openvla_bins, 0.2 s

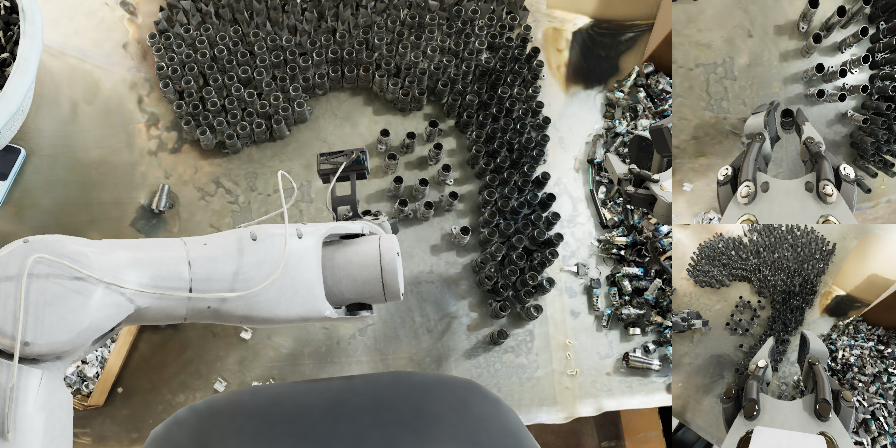R 363 -88 754, -40 -58 71, 89 -43 14, 32. L 47 -10 903, 9 -26 96, 98 -12 -13, 19. Camera 935, 0 -31 -95

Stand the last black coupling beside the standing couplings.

128 128 128 128 128 128 66 143 129 128 154 129 141 0
